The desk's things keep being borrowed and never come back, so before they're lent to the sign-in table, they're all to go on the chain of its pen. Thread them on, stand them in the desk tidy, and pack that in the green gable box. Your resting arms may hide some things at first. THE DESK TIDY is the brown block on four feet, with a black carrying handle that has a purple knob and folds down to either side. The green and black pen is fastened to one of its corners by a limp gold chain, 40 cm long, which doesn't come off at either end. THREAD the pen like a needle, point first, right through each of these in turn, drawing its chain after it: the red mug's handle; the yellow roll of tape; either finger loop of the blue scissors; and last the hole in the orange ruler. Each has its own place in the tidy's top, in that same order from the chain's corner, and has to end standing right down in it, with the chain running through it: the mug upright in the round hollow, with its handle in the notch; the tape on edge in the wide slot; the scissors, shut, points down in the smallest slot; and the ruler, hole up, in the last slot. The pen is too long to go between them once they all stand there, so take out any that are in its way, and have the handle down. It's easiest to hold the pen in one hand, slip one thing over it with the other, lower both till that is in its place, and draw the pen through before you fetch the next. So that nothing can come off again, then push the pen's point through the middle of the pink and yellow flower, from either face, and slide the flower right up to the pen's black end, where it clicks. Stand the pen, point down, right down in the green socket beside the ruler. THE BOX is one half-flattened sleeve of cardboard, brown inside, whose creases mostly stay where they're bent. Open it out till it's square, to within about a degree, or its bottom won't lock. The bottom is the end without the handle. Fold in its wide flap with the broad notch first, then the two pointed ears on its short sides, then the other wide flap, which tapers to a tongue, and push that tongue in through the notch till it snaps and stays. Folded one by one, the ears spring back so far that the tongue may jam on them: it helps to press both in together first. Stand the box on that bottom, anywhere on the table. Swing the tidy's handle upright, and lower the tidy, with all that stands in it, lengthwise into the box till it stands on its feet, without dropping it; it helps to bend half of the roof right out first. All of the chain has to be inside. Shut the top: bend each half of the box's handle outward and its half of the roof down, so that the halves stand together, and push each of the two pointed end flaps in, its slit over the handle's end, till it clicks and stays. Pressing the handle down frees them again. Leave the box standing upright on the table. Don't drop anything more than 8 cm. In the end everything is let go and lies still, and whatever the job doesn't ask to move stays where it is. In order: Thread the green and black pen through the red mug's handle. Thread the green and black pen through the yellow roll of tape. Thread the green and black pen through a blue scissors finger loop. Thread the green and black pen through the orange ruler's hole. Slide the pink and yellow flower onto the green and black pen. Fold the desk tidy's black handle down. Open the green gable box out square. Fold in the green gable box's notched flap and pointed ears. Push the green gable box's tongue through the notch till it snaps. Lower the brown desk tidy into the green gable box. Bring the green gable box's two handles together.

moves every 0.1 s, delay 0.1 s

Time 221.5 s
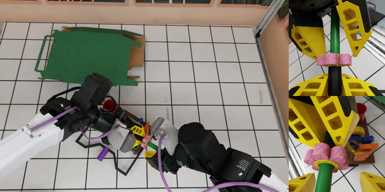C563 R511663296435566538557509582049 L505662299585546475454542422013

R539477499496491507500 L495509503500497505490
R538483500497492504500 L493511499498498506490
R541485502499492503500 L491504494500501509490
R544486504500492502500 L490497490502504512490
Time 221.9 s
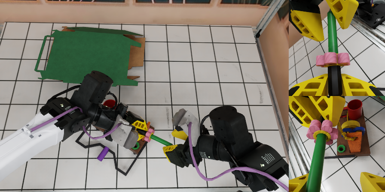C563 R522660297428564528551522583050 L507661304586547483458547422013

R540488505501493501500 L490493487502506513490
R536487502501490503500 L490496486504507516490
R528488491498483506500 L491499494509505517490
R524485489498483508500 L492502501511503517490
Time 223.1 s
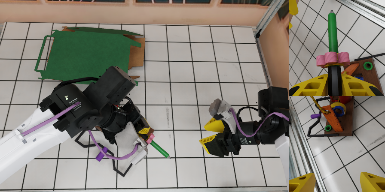C563 R545660301426565517544528585049 L505653300559580496430549448013

R496493497501499503500 L488519515520502527490
R498497499 L488519516521502527490
L487518517522502527490
L487518518522502528490
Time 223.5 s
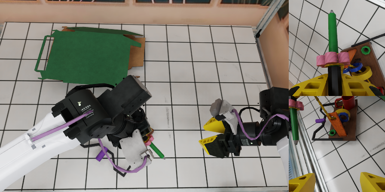C563 R544657300424562517542528586049 L504654300544589510419544461013

R501501501 L487518519522501528490
R501501501 L487518519523501528490
L486518519523502528490
L486516519524502527490
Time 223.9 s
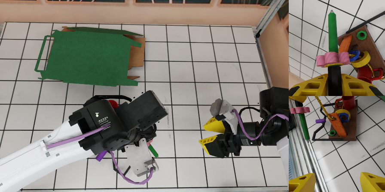C563 R544657300424562517542528586049 L504657301529593523411536470013

L487516520524502527490
L487517520525502527490
L487522520525502528490
L486526520525502529490
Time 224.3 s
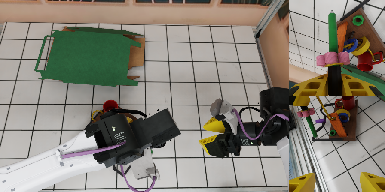C563 R544657300424562517542528586049 L503659302514590542405524481013

L487529519521502526490
L490527519518501522490
L492523518515500517490
L494520516514500515490
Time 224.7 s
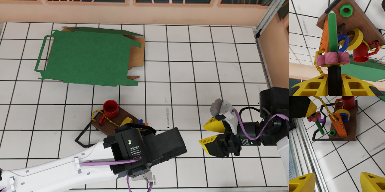C563 R544657300424562517542528586049 L501666303501584554401510487013

L494517514512500513490
L495517512510500512490
L495517512508500511490
L494518511507500511490
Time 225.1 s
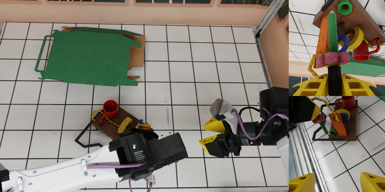C563 R544657300424562517542528586049 L501668304499581559401507487013

L494519510506500511490
L494517510506500511490
L494514510506500511490
L493513510506500510490
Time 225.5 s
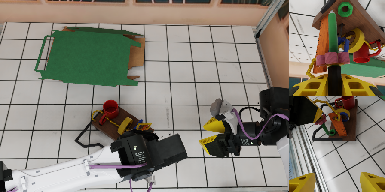C563 R544657300424563517542528586049 L501670305498581559401507487013

L493512510506500511490
L492512509506500511490
L493510509506500511490
L493509508505500509490
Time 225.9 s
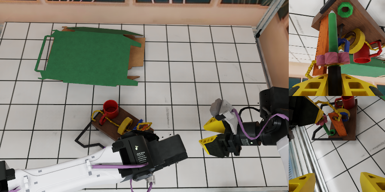C563 R544657300424563517542528586049 L501672305497580560401505488013

L494504507505500507490
L496500505504500504490
L498498503503499502490
L499499501
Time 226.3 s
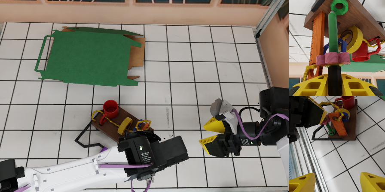C563 R544657300424563517542528586049 L500673307492577563401500488013

hold
hold
hold
hold
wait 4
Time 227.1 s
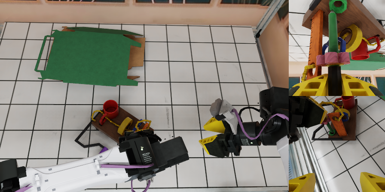C563 R544657300424563517542528586049 L500674307491576564401499488013

hold
hold
hold
hold
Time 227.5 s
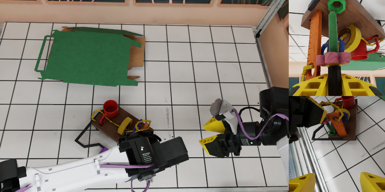C563 R544657300424563517542528586049 L500674307491576564401498488013

hold
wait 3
L499499498500503502490
L497498497500505504490
L497501497500505504490
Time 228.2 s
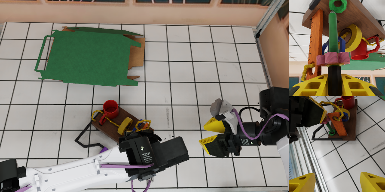C563 R544657300424563517542528586049 L500673307491576564401499488013

L496503498500504504490
L496503499501503503490
L495503499501503503490
L495503499501503503490
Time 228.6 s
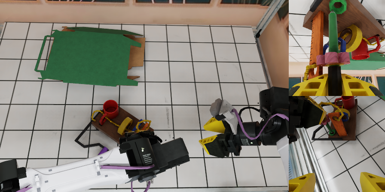C563 R544657300424563517542528586049 L500673307491576564401498489013

L495503500501503503490
L496501500501502502490
L496501500501502502490
L497499501
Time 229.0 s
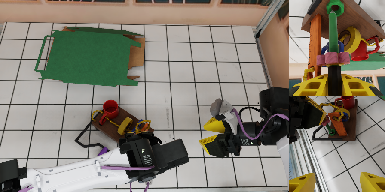C563 R544657300424563517542528586049 L500675306491576564401496490013

L499497501
L500495501
L500495501
L500495501
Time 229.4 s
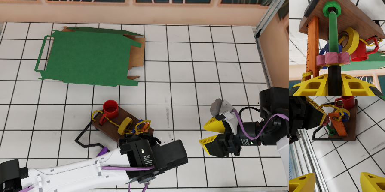C563 R544657300424563517542528586049 L499675306490576564401494492013

L500496500
L500497500
hold
hold
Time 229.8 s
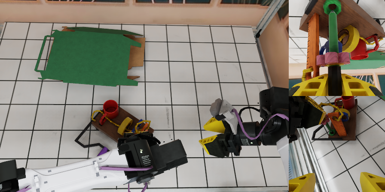C563 R544657300424563517542528586049 L499674306491575565400495492013

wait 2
L500501500
L500502500
L500504500
L500505500
L500506500
L501506500
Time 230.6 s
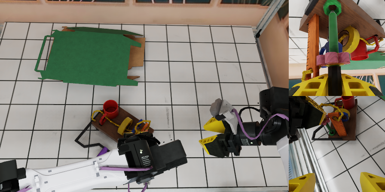C563 R544657300424563517542528586049 L499675306491575565400495492013

L501509500
L500513500
L500511500
L501511500
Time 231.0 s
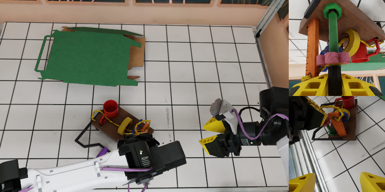C563 R544657300424563517542528586049 L499677306491575565400495492013

L502510501
L501511500
L501512500
L501513500
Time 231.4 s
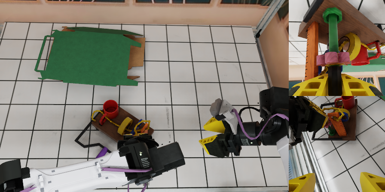C563 R544657300424563517542528586049 L499679306491575565400496492013

L501514500
L501512500
L501510500
L501508500
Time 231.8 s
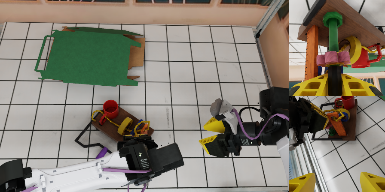C563 R544657300424563517542528586049 L499681306492575566400496492013

L501508499
L501508500
L501507499
L501507499
L501507499
L501507499
L501506499
L500503499
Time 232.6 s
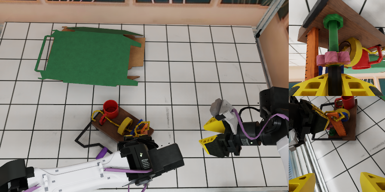C563 R544657300424563517542528586049 L499682307491575566400496492013

hold
hold
hold
hold
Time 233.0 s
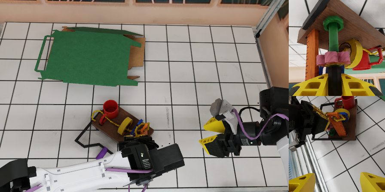C563 R544657300424563517542528586049 L499683307491575565400495492013

hold
hold
L500500499500500500514
L500500499500500500514
L500500500500500500512
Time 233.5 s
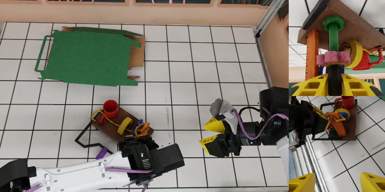C563 R544657300424563517542528586049 L499683306491575565400495492020

L499501500
hold
hold
L501488493
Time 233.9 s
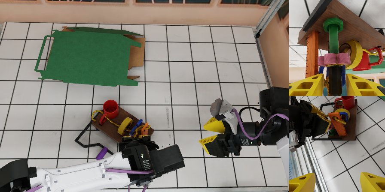C563 R544657300424563517542528586049 L499683306491575565400495492026

L502475485
L502464479500499498500
L502456478500498497500
L492463486500492492500
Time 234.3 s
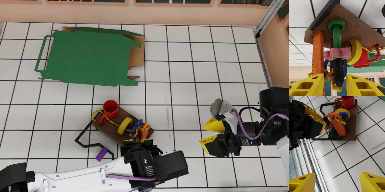C563 R544657300424563517542528586049 L501679302492575565400496493026

L484471493499486487500
L479478497499483483500
L479481499499481479500
L479486499499481479500
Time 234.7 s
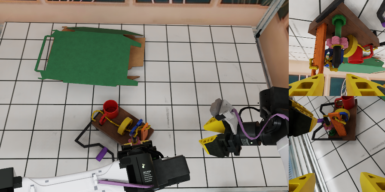C563 R544657300424563517542528586049 L500673298494577564402507483026

L481489501499480478500
L485491502499479476500
L487491502499479475500
L489491502499479474500
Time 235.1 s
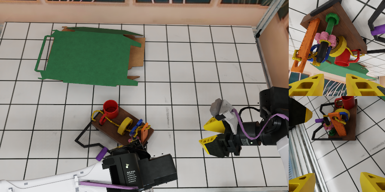C563 R544657300424563517542528586049 L493672297495579561409521465026

L490491502499479474500
L490492502499478473500
L491492502499478473500
L491493502499478473500
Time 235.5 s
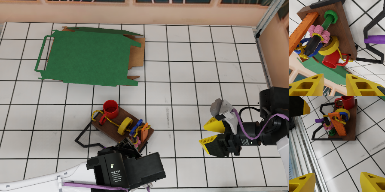C563 R544657300424563517542528586049 L489673297498581559422536448026

L492493502499479473500
L492494502498479473500
L493494502498479473500
L494494502498478473500
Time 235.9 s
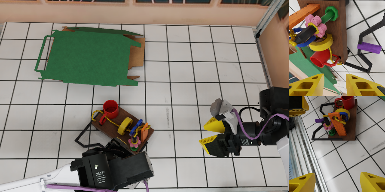C563 R544657300424563517542528586049 L485674296502582558439547436026

L495495501498478472500
L495496501498478472500
L495496501498478472500
L496496502498478472500
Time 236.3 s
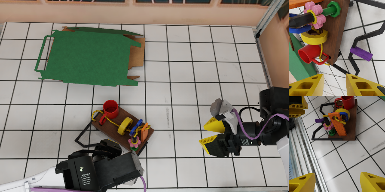C563 R544657300424563517542528586049 L480677295507583556466554423026

L496496502497479472500
L497497502497479472500
L498496502497479472500
L499497501497479472500
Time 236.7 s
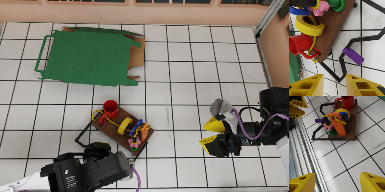C563 R544657300424563517542528586049 L476679294512583554492555417026

L499497501497479472500
L499498502497478472500
L500498502496478472500
L501499502496479471500
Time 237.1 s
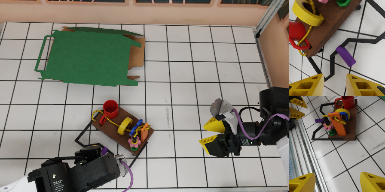C563 R544657300424563517542528586049 L472683292517583553518550416026

L501499502496479471500
L501499502496479471500
L503498503496479471500
L503499503496479471500
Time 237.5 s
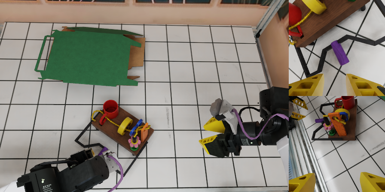C563 R544657300424563517542528586049 L469687291522582552543539419026

L504499503496479471500
L504500503495480471500
L505499503496481472500
L507496504497485476500
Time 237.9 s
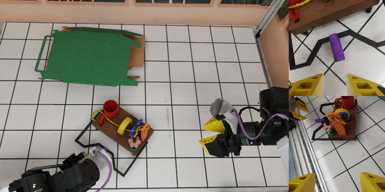C563 R544657300424563517542528586049 L466692290528581551564524427026

L509494505499488480500
L510493506500490482500
L509494506500491483500
L508494506500492483500
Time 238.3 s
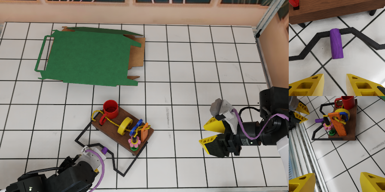C563 R544657300424563517542528586049 L465695289531580551574513434026

L508494506500492484500
L509493506501492485500
L510490506502494487500
L510488507503496488500
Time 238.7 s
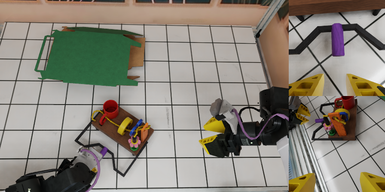C563 R544657300424563517542528586049 L465697288533580551579506439026

L510486507503498490500
L510486507503498491500
L509486507503499491500
L509486507503499491500
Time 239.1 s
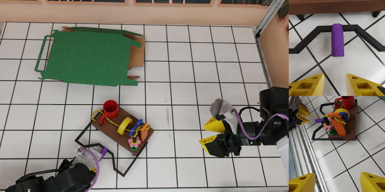C563 R544657300424563517542528586049 L465697288534579551580504440026

L508488506503499493500
L506492504502499495500
L503496502
L502498501
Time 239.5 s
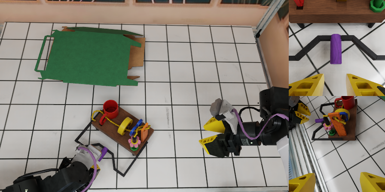C563 R544657300424563517542528586049 L467695290538575553581500441026

hold
hold
hold
hold
L503507506500500501514
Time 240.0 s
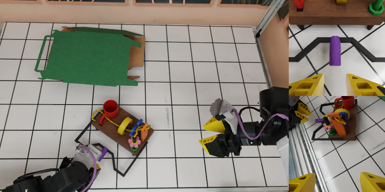C563 R544657300424563517542528586049 L467694290539575554581499442026

L507513510500500501514
L508516512500500501508
L507519510
L507515508501503501500
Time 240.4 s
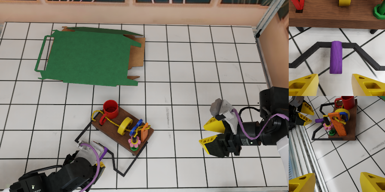C563 R544657300424563517542528586049 L469696293538575554583498444039

L508510508502503500500
L507508506502503501500
L504509505501503501500
L503509504501503502500
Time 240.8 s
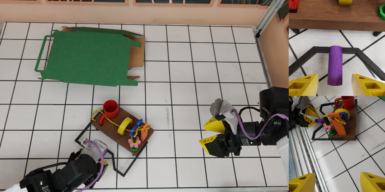C563 R544657300424563517542528586049 L471700295538575554583498444040

L502511504501503502500
L503512504500503503500
L501511503500503503500
L500508501500503503500
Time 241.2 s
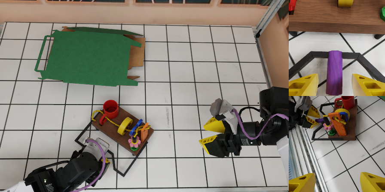C563 R544657300424563517542528586049 L472702297539574554583498444040

L500505500501503502500
L499505499501503502500
L498506498500503503500
L497507498500503504500
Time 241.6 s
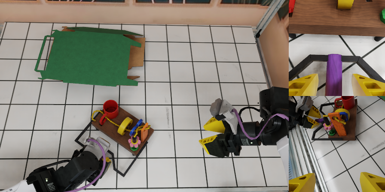C563 R544657300424563517542528586049 L473702297540574555583497444040

L498506498500502503500
L498505499
L498502499
hold
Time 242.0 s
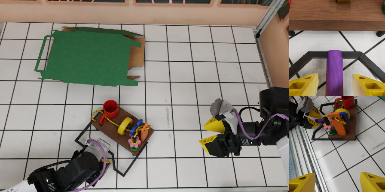C563 R544657300424563517542528586049 L472703297539575554582499442040

hold
hold
L500499500500500500495
L500499500500500500495
L500499500500500500495
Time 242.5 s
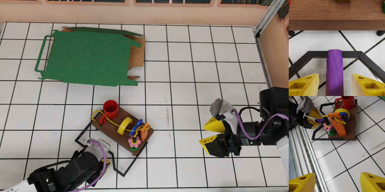C563 R544657300424563517542528586049 L472704297539575554581500442037

L500499500500500500495
L500500500500500500495
L500499500500500500495
L500499500500500500495
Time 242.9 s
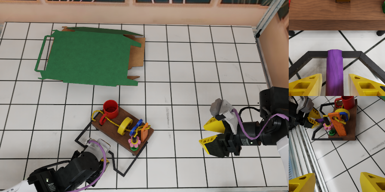C563 R544657300424563517542528586049 L472704297539575554581500442031

L500500500500500500495
L500500500500500500495
L500500500500500500495
L500500500500500500495
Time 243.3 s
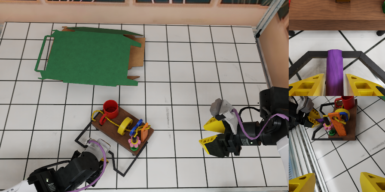C563 R544657300424563517542528586049 L472704297539575554581500442023

L500500500500500500495
L500500500500500500495
L500500500500500500495
L500500500500500500495
